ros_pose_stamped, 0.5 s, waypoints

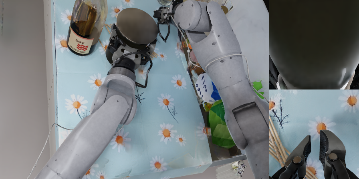R 699 -213 89, 65 3 -76, 4 -100 -1, 12. L 570 -79 141, 93 -38 -2, 38 93 0, 113. Camera 151 200 698, 36 -39 -85, -15 -92 35
right_pose: {position: {x: 0.6987, y: -0.2134, z: 0.0892}, orientation: {x: -0.939, y: -0.015, z: -0.345, w: 0.009}}
right_gripper: {position: 0.0123}
left_pose: {position: {x: 0.5699, y: -0.0786, z: 0.1409}, orientation: {x: 0.137, y: 0.701, z: -0.135, w: 0.686}}
left_gripper: {position: 0.1132}

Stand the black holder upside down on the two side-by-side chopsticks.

right_pose: {position: {x: 0.6986, y: -0.2134, z: 0.0892}, orientation: {x: -0.938, y: -0.015, z: -0.345, w: 0.009}}
right_gripper: {position: 0.0119}
left_pose: {position: {x: 0.5757, y: -0.0775, z: 0.1309}, orientation: {x: 0.138, y: 0.701, z: -0.136, w: 0.686}}
left_gripper: {position: 0.0733}
